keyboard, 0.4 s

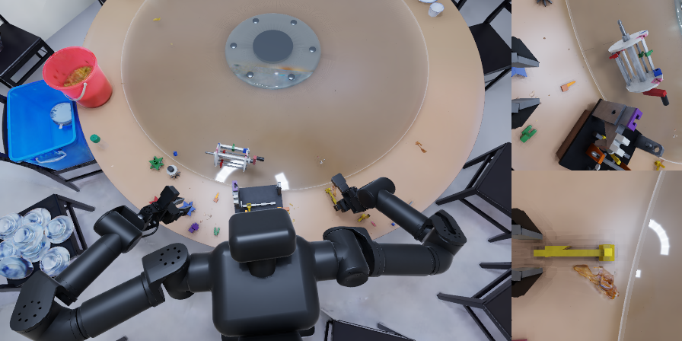R 377 1228 253, -5 100 8, 87 0 50, 33. L -306 1039 218, 41 82 40, 70 0 -71, 37. Camera 1258, -2 94 33, 100 2 0

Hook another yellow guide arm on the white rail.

R> a1 f7
